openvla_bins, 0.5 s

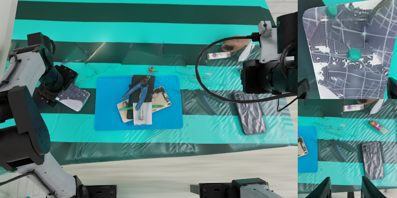R 235 -54 572, -3 -11 99, 100 -4 3, 34. L -288 -23 843, 0 32 95, 51 -82 28, 85. Camera 814, 0 -31 -95

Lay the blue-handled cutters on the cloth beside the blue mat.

89 130 147 118 132 136 87 129 126 110 133 142 143 222
